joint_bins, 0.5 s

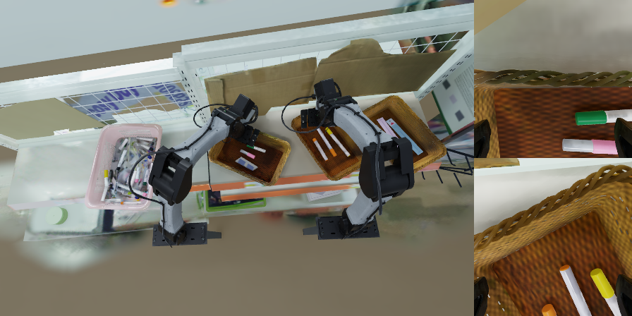R joints 10 106 74 -41 3 11, 400 -247 71, 31 0 -95, -2 -100 -1, 98. L joints -36 118 92 -49 -2 -8, 367 50 66, 22 -12 -97, -46 -89 0, 98. Camera -24 -4 957, 31 8 -95, -4 -99 -10

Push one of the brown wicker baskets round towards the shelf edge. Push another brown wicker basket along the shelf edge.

152 151 157 101 127 153 255 154 102 76 177 127 131 255
